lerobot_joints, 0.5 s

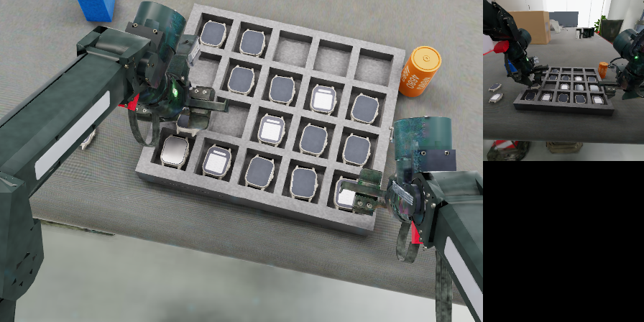R joints 12 118 81 -32 5 15, 442 -164 50, 30 -1 -95, 4 100 0, 52. L joints -10 136 109 -47 10 -8, 505 157 52, 20 -23 -95, 3 97 -23, 38. Camera 178 1 803, 34 8 -94, 22 -97 0
{"right_j1.pos": 12.2, "right_j2.pos": 118.4, "right_j3.pos": 80.7, "right_j4.pos": -32.2, "right_j5.pos": 4.7, "right_j6.pos": 14.8, "right_grip.pos": 59, "left_j1.pos": -10.4, "left_j2.pos": 136.1, "left_j3.pos": 108.5, "left_j4.pos": -47.1, "left_j5.pos": 10.0, "left_j6.pos": -8.0, "left_grip.pos": 44}

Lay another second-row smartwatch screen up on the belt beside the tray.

{"right_j1.pos": 12.2, "right_j2.pos": 119.2, "right_j3.pos": 80.5, "right_j4.pos": -31.1, "right_j5.pos": 4.7, "right_j6.pos": 14.4, "right_grip.pos": 59, "left_j1.pos": -10.5, "left_j2.pos": 134.5, "left_j3.pos": 111.2, "left_j4.pos": -51.2, "left_j5.pos": 10.0, "left_j6.pos": -8.1, "left_grip.pos": 35}
